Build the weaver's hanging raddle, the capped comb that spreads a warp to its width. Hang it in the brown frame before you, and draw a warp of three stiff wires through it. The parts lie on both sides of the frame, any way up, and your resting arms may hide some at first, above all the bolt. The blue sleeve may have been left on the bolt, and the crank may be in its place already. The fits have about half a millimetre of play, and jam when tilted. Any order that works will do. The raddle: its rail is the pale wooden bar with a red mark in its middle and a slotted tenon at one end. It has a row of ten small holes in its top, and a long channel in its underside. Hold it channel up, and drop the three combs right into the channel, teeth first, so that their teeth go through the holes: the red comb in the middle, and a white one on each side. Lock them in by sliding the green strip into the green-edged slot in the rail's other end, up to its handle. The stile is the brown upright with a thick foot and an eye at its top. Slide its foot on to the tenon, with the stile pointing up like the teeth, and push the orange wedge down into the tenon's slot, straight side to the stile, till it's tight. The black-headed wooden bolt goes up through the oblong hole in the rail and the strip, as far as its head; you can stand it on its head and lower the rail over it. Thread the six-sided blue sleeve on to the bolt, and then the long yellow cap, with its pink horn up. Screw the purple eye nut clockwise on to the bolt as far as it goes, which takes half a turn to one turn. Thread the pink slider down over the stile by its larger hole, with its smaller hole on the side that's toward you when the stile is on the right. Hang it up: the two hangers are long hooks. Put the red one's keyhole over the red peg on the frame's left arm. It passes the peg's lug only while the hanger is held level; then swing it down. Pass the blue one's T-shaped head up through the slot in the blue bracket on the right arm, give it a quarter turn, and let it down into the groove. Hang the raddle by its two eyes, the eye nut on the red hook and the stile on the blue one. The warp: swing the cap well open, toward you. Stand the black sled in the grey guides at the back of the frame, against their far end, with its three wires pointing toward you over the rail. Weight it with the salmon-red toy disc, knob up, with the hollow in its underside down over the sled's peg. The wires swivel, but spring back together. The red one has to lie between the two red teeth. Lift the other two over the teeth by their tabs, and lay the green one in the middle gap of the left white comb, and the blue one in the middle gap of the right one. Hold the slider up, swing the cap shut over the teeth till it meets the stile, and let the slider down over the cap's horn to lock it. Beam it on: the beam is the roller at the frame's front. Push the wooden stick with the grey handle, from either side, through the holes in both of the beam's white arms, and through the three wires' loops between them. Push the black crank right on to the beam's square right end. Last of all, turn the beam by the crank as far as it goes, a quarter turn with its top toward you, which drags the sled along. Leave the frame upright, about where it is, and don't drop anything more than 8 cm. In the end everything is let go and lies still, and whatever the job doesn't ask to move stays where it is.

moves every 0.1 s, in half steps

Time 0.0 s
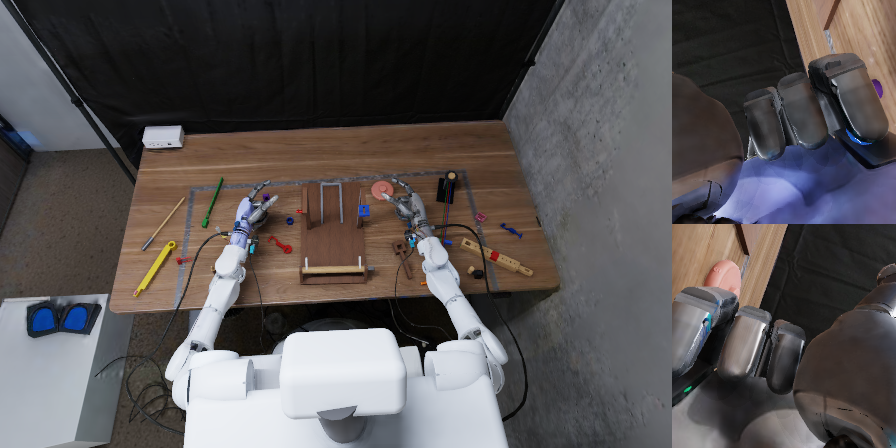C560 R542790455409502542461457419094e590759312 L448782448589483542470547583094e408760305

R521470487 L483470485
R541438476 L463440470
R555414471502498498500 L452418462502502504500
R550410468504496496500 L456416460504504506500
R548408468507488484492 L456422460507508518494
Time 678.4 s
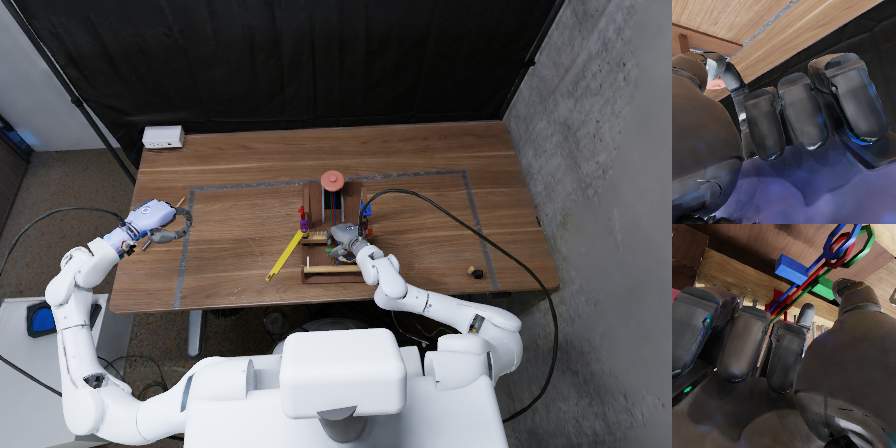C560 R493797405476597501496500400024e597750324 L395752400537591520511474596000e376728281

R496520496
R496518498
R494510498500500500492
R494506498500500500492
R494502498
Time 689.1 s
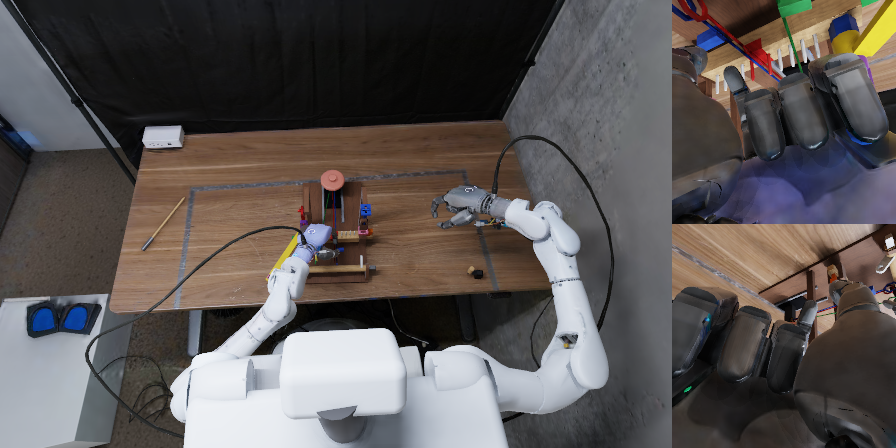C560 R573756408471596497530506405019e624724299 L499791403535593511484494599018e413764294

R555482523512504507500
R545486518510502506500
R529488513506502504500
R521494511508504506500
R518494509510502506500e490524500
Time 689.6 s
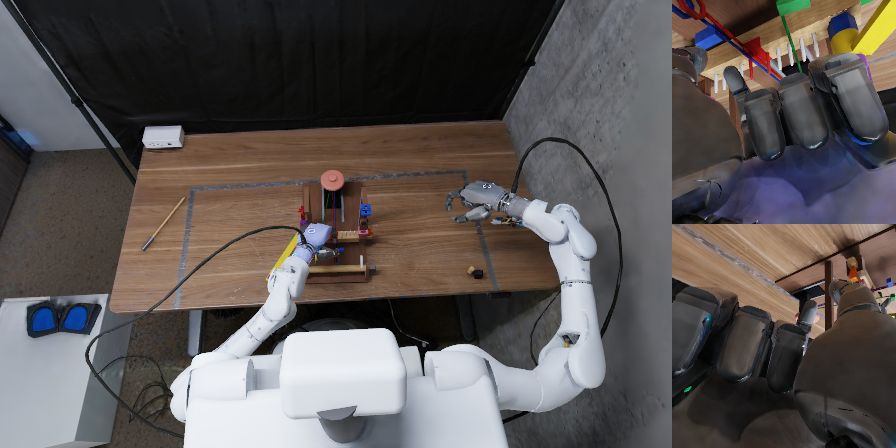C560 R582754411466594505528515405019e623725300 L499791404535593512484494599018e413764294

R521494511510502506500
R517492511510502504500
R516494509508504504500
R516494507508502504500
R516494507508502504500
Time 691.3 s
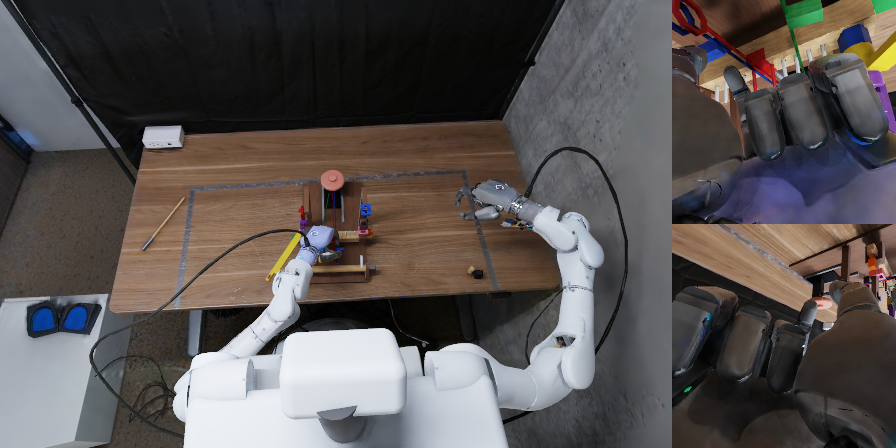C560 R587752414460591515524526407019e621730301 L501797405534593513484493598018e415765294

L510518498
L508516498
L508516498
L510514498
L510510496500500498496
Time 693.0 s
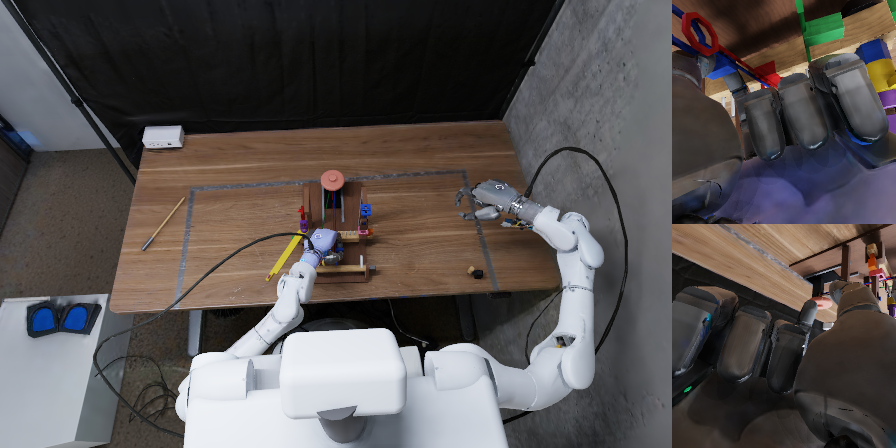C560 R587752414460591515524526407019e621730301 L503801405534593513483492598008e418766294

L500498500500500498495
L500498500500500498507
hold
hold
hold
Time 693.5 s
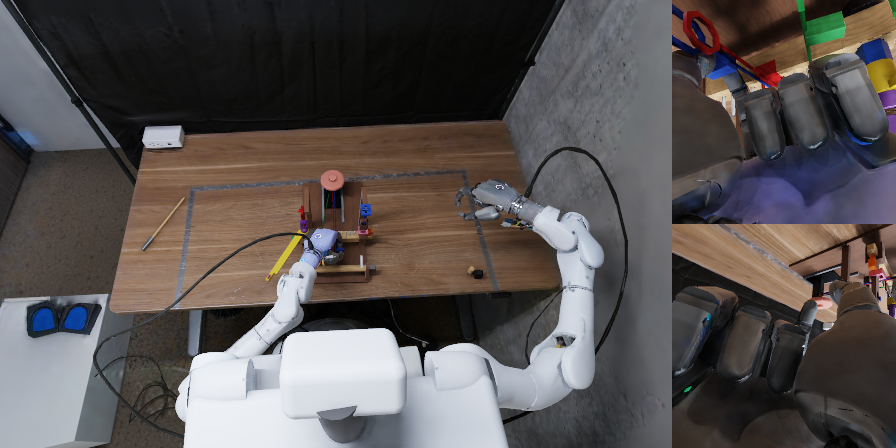C560 R587752414460591515524526407019e621730301 L503801405535593513483493598008e418766294

L500486500494500500500
L500474500488500499500
L502462504486500499500
L502462506488500499500
L502462506488500499500
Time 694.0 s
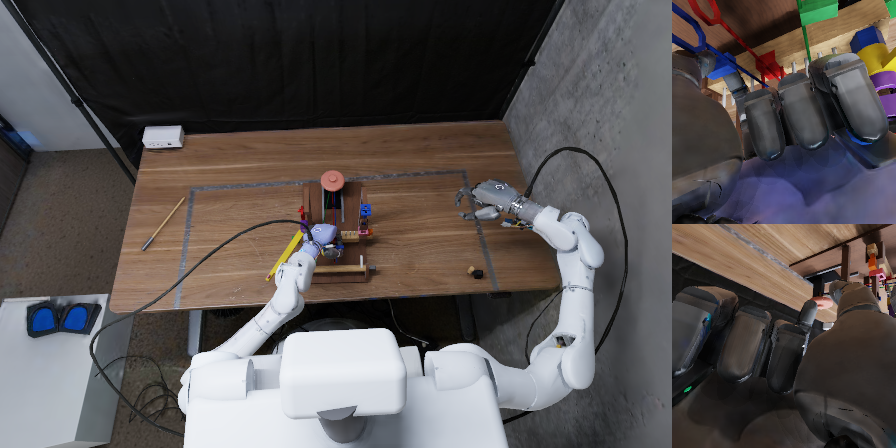C560 R587752414460591515524526407019e621730301 L503795405535594502484504599008e418766299

L502462506488500497500
L502472506494500498500
L502486506
L502494504
L502494504
L502494504
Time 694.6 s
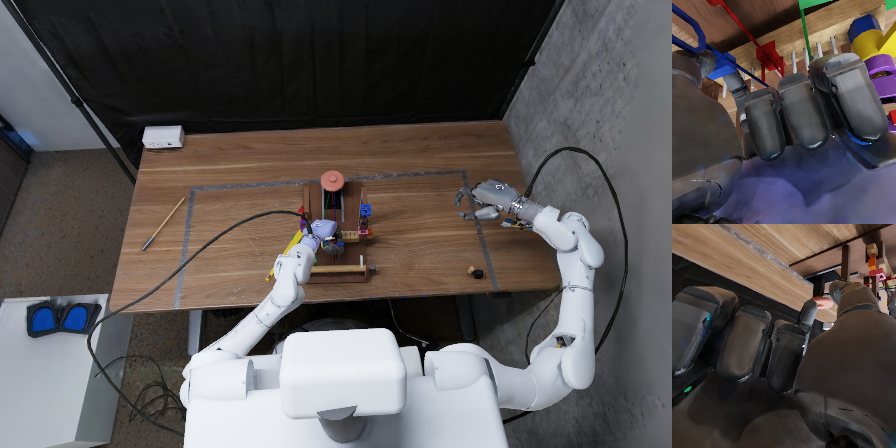C560 R587752414460591515524526407019e621730301 L503792405535594498484508598008e419765303

L502494504
L500496502
hold
hold
L514498503500492500500
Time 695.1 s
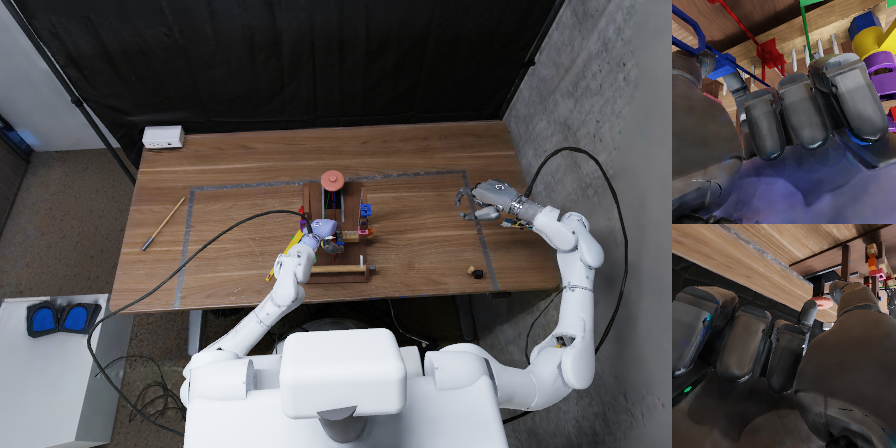C560 R587752414460591515524526407019e621730301 L503791406535594499483508598007e420765304

L530496505498486500500
L542500502496486500500
L540502502498486500500
L540506504498486500500
L540508504500484500500
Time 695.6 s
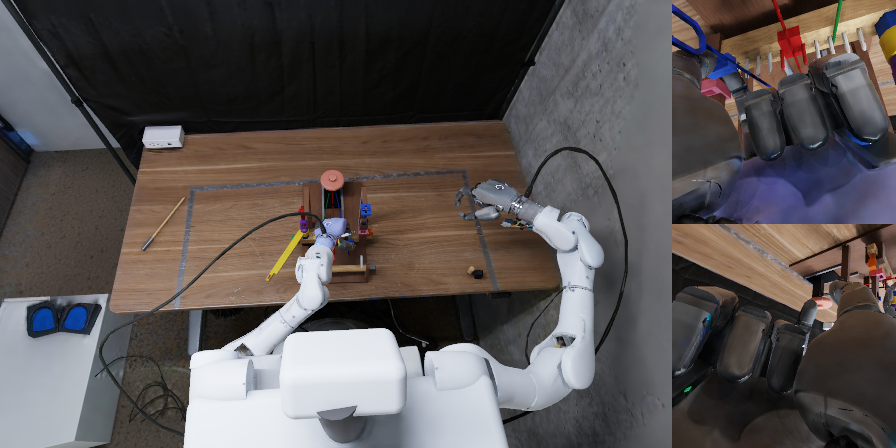C560 R587752414460591515524526407019e621730301 L512790407536593503469509595007e433767307

L530514501502488500500
L522522499504494502500
L510526496508498502500
L504530496508500502500
L500530494508500504500
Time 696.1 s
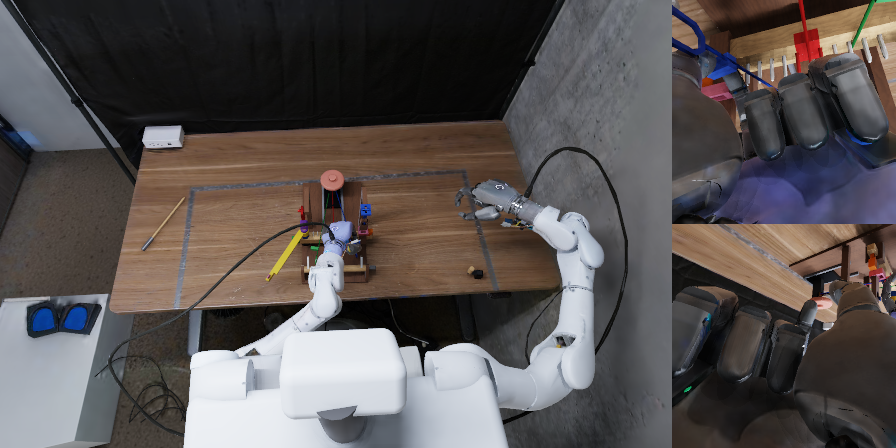C560 R587752414460591515524526407019e621730301 L516794408535593511465502593007e438769304

L498526496506500504500
L498522496506500502500
L496522496506500502500
L496522496506500504500
L498522496
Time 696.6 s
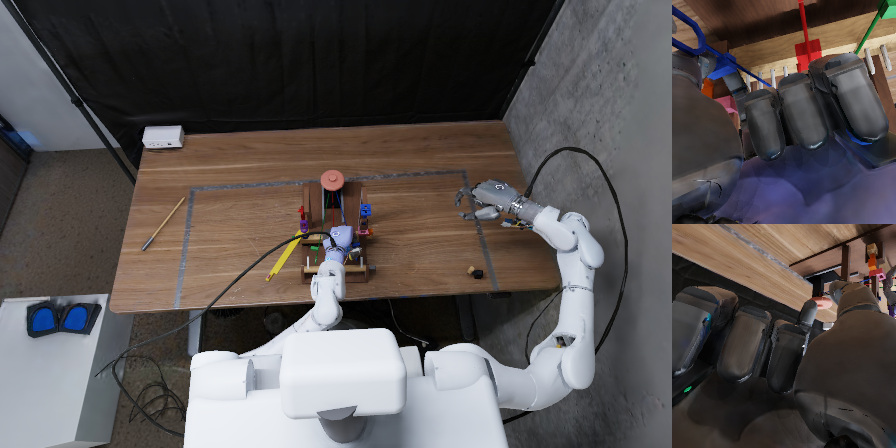C560 R587752414460591515524526407019e621730301 L516798408533593516464496593007e438769300

L498516498502500502500
L498512498
L496508498
L496506498
L496506498
L496508498
L496506498
L498506498
L498506498
L498506498
L498504498
L498504498
L498504498
L498504498
L498504498
hold
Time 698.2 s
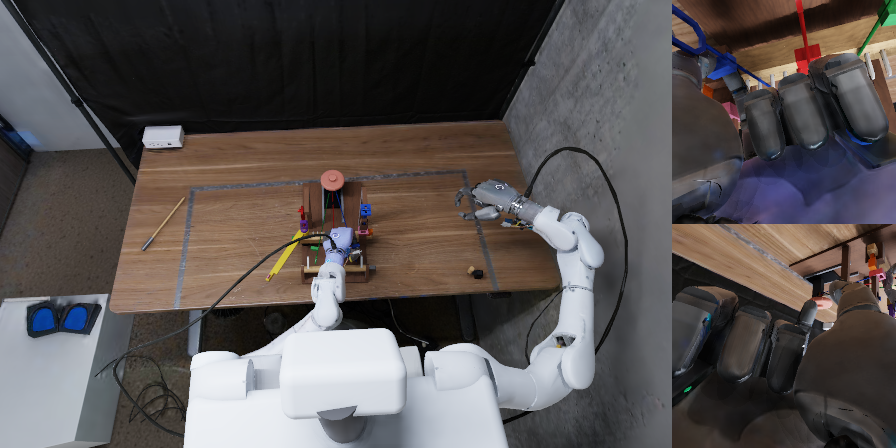C560 R587752414460591515524526407019e621730301 L516799408533593517464495593007e438769299

L500502500500500500514
L500502500500500500508
hold
hold
hold
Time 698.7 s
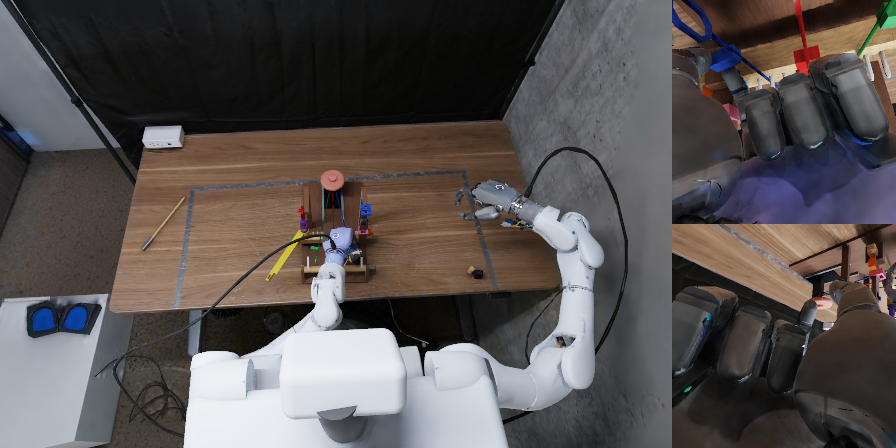C560 R587752414460591515524526407019e621730301 L516800407532593517464495593013e438769299

hold
L498500498500500500508
L496498496500500500508
L498498498
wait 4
R473510511492502504507 L496484498
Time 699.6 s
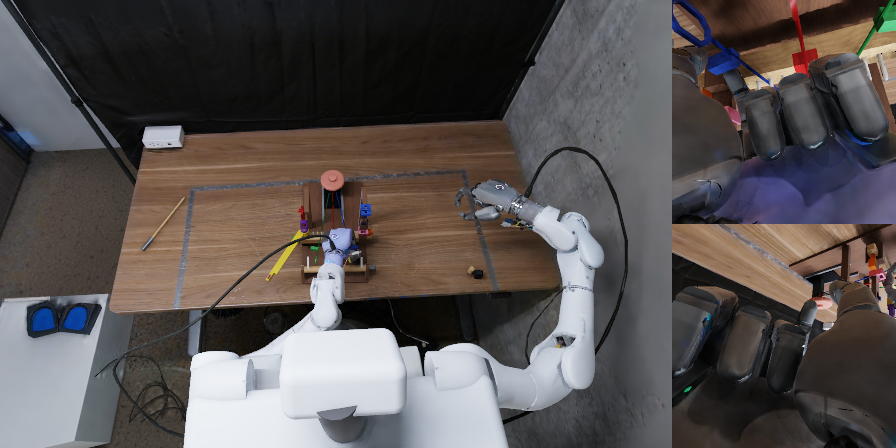C560 R587752415460590514523525406020e621730301 L515800407532593517464495593018e437769298

R447520521486502509507 L490470496
R431528523481500513500 L488464493
R455520514488498507500 L494476498
R456522508492500510507 L484472493500504498500
R443526509491504516507 L467462486498508496500
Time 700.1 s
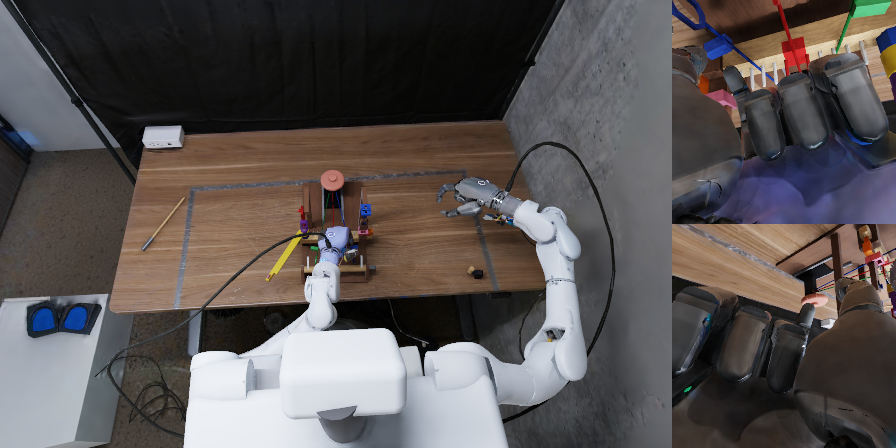C560 R575757419452587506520517404029e619733305 L511793405533593515466497594018e433769298

R430538507487504517500 L457450486498510494500
R454524502491502512500 L474466493500506496500
R456524500495502512506 L466468492500508496500
R448528503495504516506 L453468482498514494500
R434544497491504518500 L433456487500512494500
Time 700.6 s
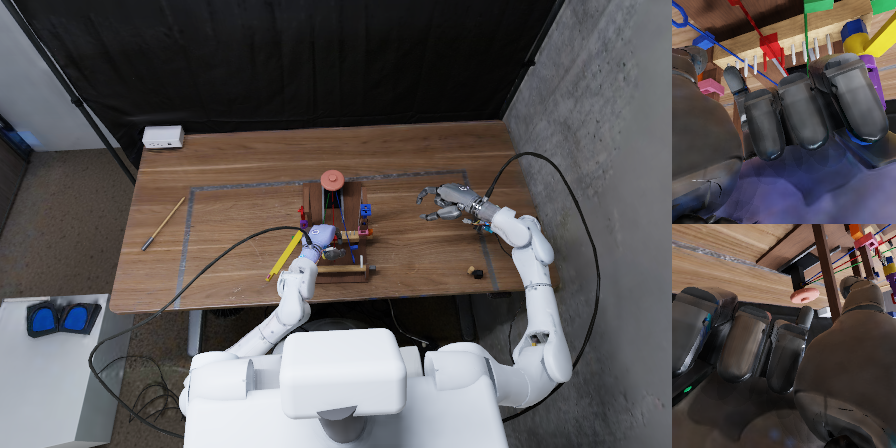C560 R561764421441580502514513402035e614740304 L501786400539592509476501597018e418766296

R454530496493502512500 L454462496502506496500
R456528494496502510500 L452466498504506496500
R448532497495504512500 L444470489502510494500
R434546491493504514500 L424462494504508494500
R456532494496502510500 L448468499504504496500
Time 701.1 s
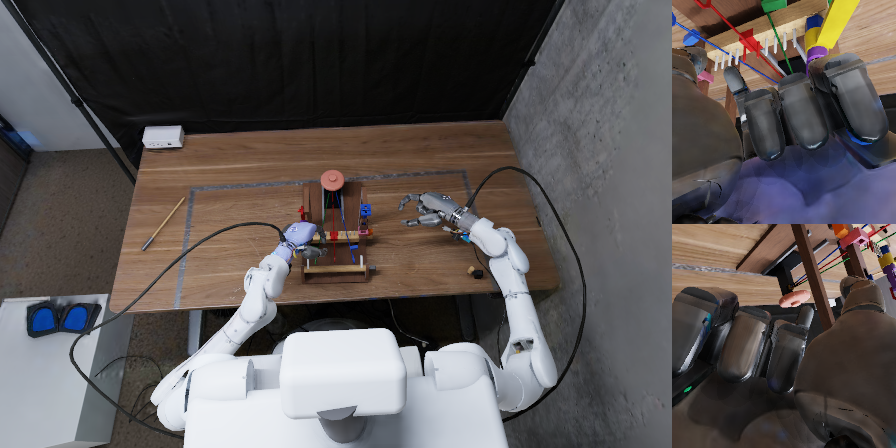C560 R549772420433574501510510401035e609747302 L488778398544589507483500599018e404760289

R458530494496502508500 L446472503506502498500
R450534496496504510500 L442474495506506494500
R436544491495504512500 L422470500508504496500
R456532492496502508500 L442478505508500498500
R458532492496502506500 L442480507508500500500
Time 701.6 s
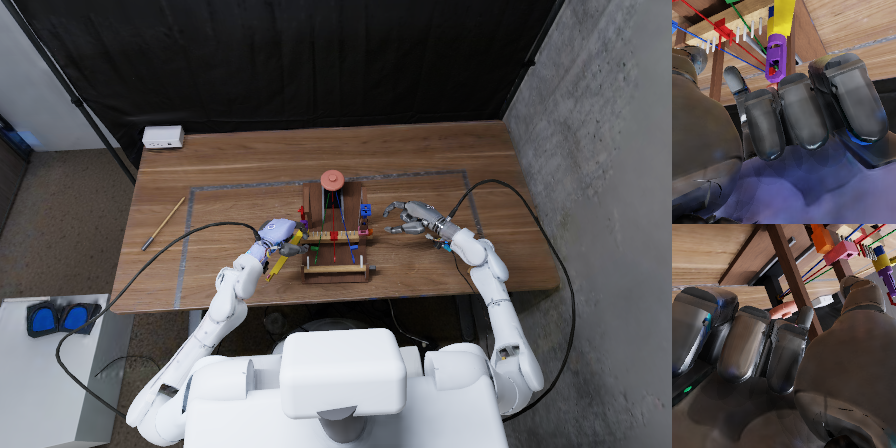C560 R539780419428569500507508401035e604752300 L476772398547587510487496599018e395754281

R450536496496504506500 L438484499508502498500
R436546491494502508500 L420480506510500498500
R458532492496500504500 L442488505506498500500
R484514497e500500502 L439490509508498500500
L438486503510500498500
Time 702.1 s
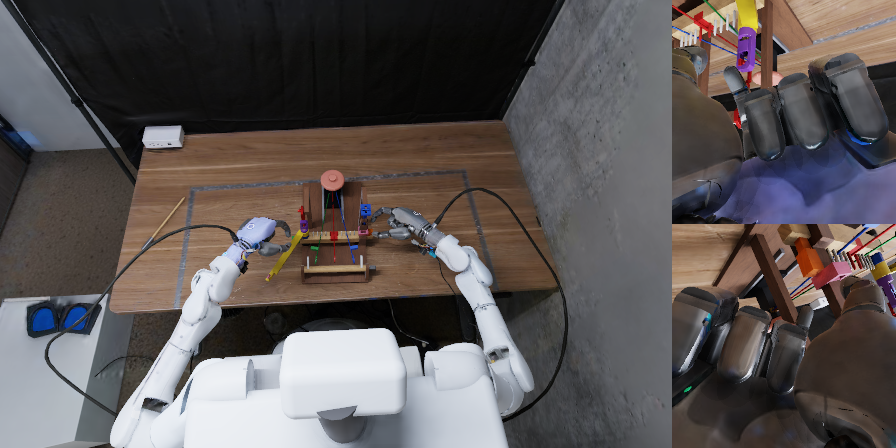C560 R529787418425566500505505400035e600756299 L462767398550585516489488599018e391748271

L418486508512498501500
L444490507508498502500
L444492507506498502500
L438488505508500500500
L419488510512496503500
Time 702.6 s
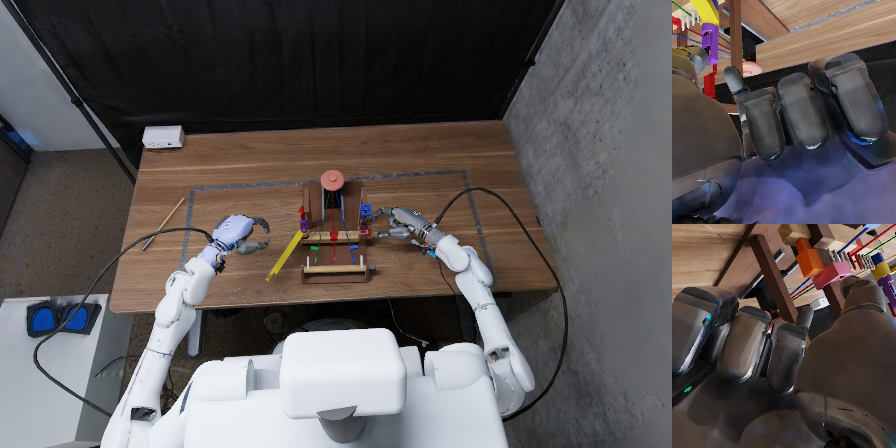C560 R529787418425567500505505400035e600756299 L448764399549584522489481598018e389744266

L444494507508496502500
L446494505506500502500
L438488505506502504500
L419488510508498506500
L446492507506498504500
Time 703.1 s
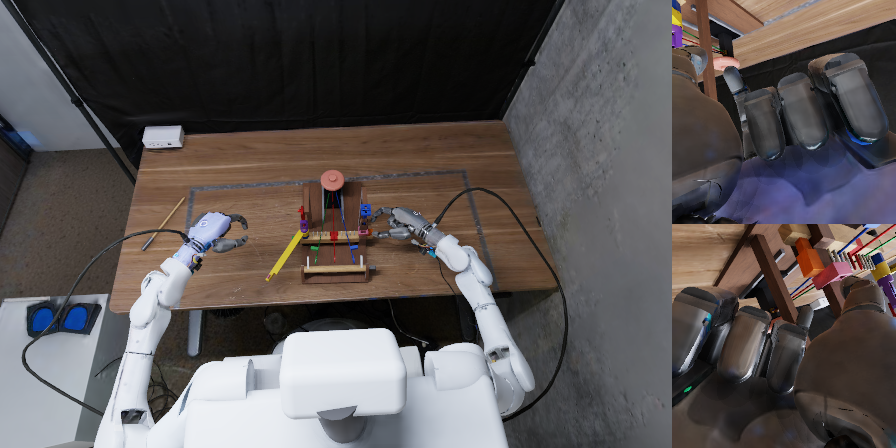C560 R529787418425567500505505400035e600756299 L433761400546584528490473596018e388742264

L446492503504502504500
L438488501504504506500
L418484508504502508500
L446488507
L446488503502504506500
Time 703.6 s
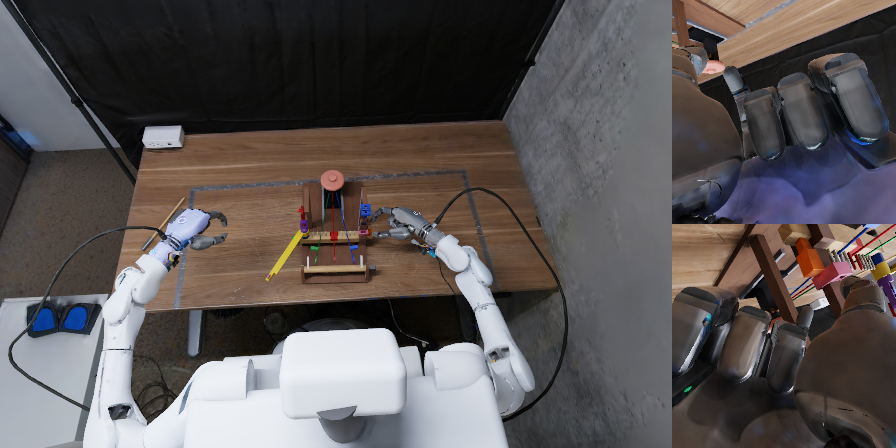C560 R529787418425567500505505400035e600756299 L418759401543585529494470595018e384737267

L438486499500508508500
L424480502500506508500
L444486503500504506500
L454490502498506506500
L460488498496508506500
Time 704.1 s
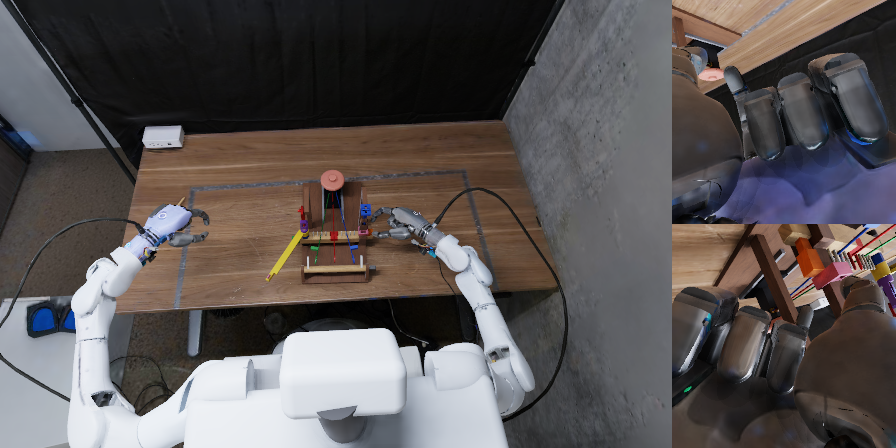C560 R529787418425567500505505400035e600756299 L405755401540588525503471596018e379731272

L460488498498506504500
L468492498498504504500
L474496501
L480494499498502502500
L484496499498504502500
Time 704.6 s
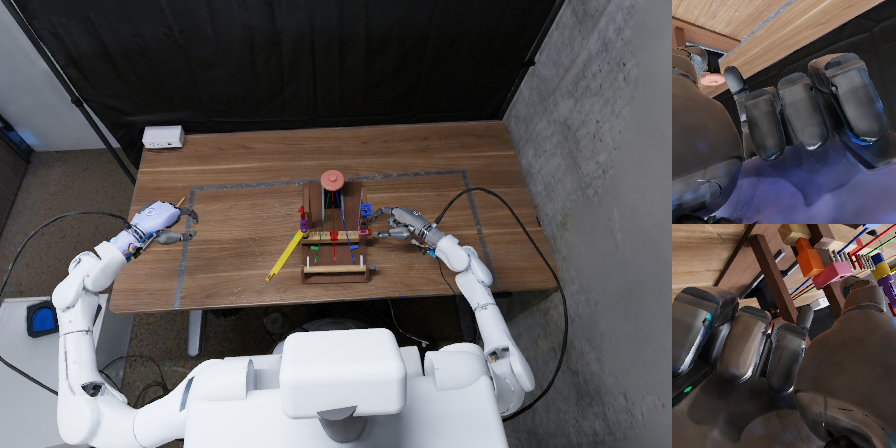C560 R529787418425567500505505400035e600756299 L399753400538590523507473596018e376726276

L486496499
L486498499498502502500
L486500497498502502500
L490498500
L496502500
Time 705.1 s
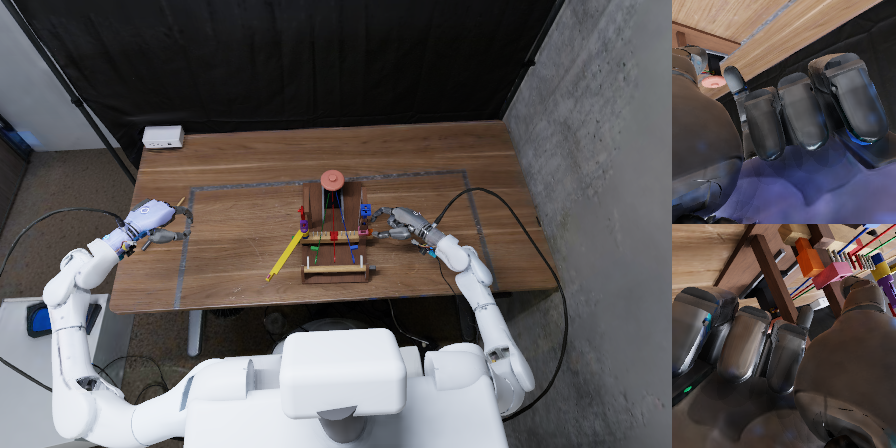C560 R529787418425567500505505400035e600756300 L395752400537590521509474596018e375724279

hold
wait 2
R486512499
R476520499
R478518497
R484514499498502500500
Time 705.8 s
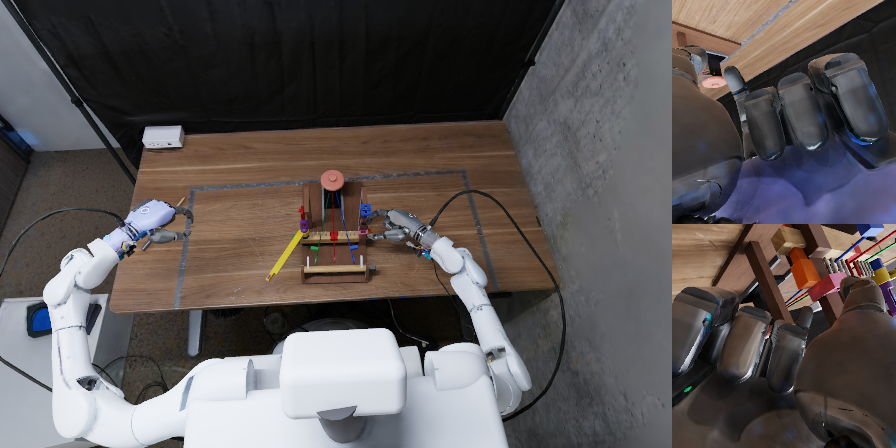C560 R526790418425567500504505400035e598757300 L395752400537590521509474596018e375724279

R484514501
R480514497
R484512497
R494506500
R494506502
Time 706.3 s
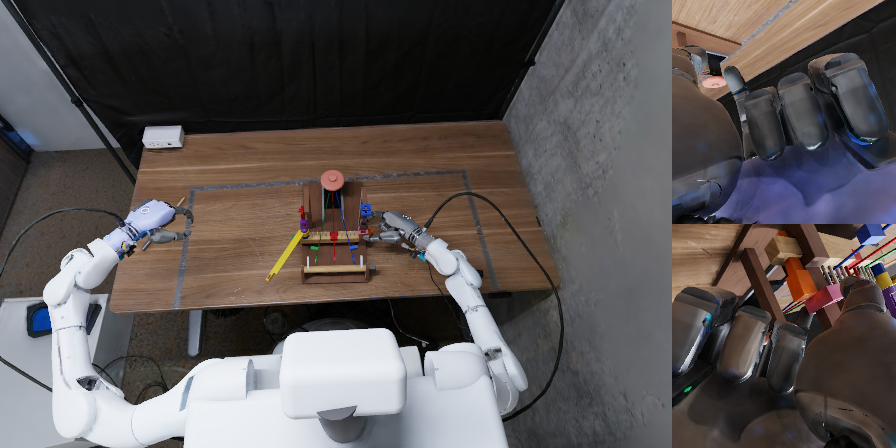C560 R523792418425567500504504400035e597758300 L395752400537590521509474596018e375724279

R490510502498500498500
R488510499
R490502500500500500496
R492498500
R496498500
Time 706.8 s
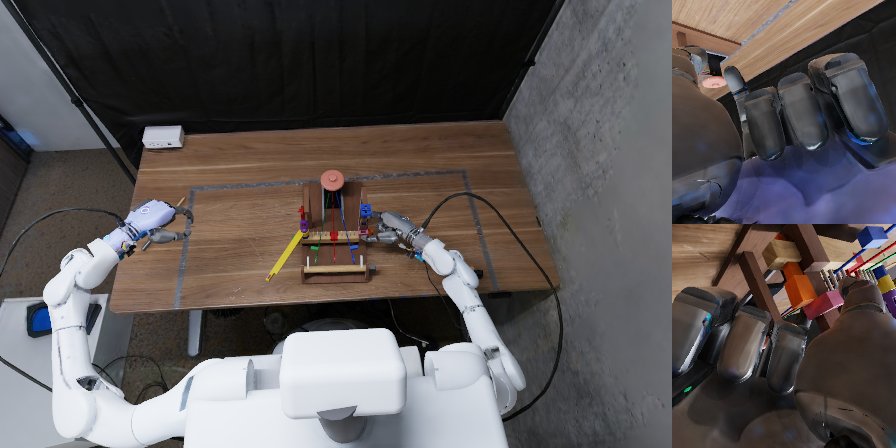C560 R521793418426567500503504400034e596758300 L395752400537590521509474596018e375724279

hold
hold
hold
R498500500500500500468
R498500500500500500468
R500500500500500500478
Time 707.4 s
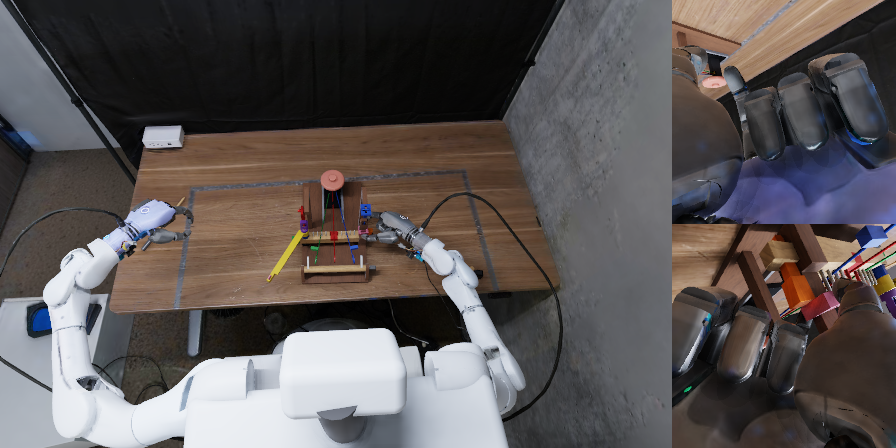C560 R521793418426567500503504400025e596759300 L395752400537590521509474596018e375724279

R500500500500500500478
R500500500500500500478
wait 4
R500490500498500502490
R500482500
R500476500498500504490
R502474500
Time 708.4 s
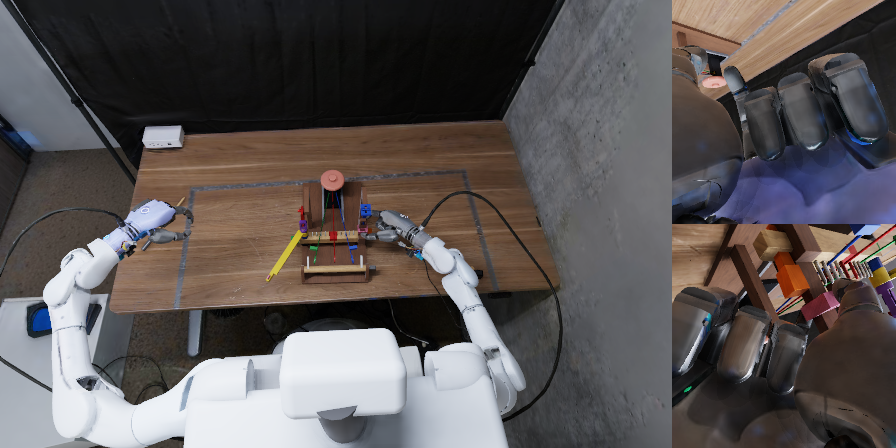C560 R520791418424566499503502400025e596759300 L395752400537590521509474596018e375724279

R504478500498502504490
R504476500
R504486500
R502494500
hold
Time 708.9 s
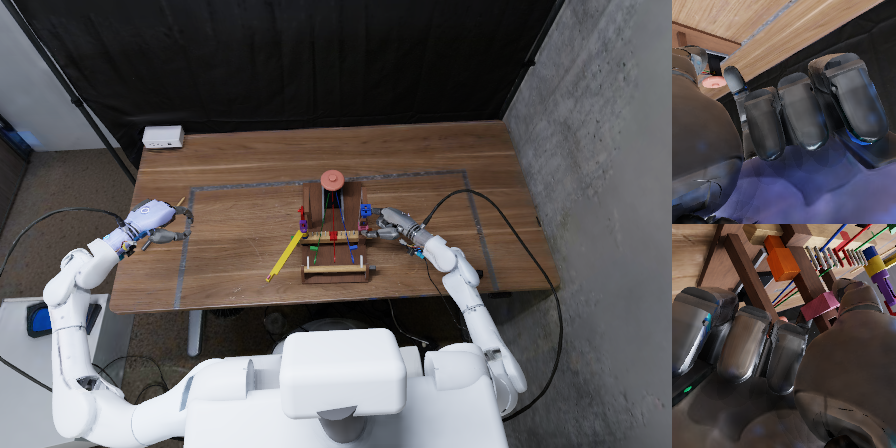C560 R520787418423564499503501400025e596758299 L395752400537590521509474596018e374723280

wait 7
L503494530498498506500
L505490558495494512500
L509486571493492514500
L517494569496492510495
L521500569500494508495e502502546
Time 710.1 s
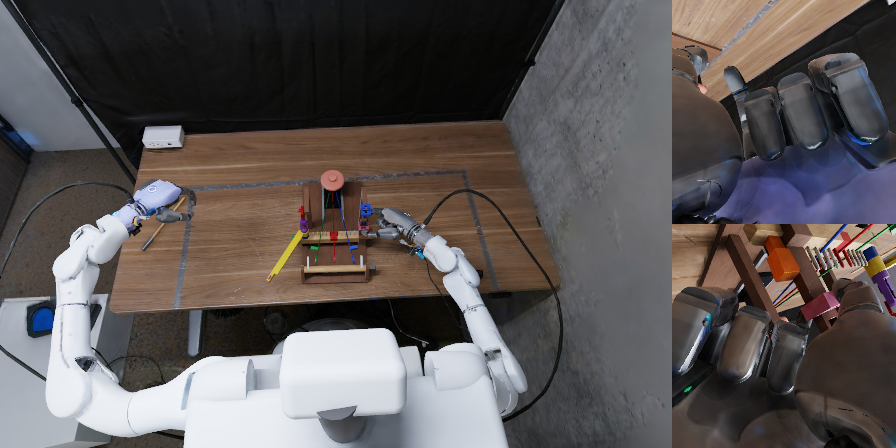C560 R521787418423564499503501400025e597758299 L396749415528594520505478597017e373717288

L523508565502496508500e506516550
L533510564506500502495
L539516562508502498495
L537526558508502498500
L546534546512506495500e524550541
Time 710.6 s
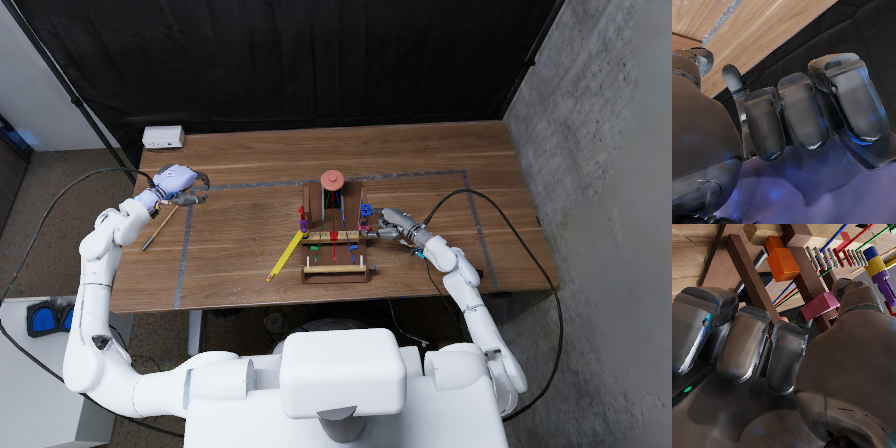C560 R521787418423564499503501400025e597758299 L404753430526593526506471596011e375722299

L554538537516510491500e528558535
L555542531514512491500
L553540515514512491495
L558542503517514489495
L558546495515516489500
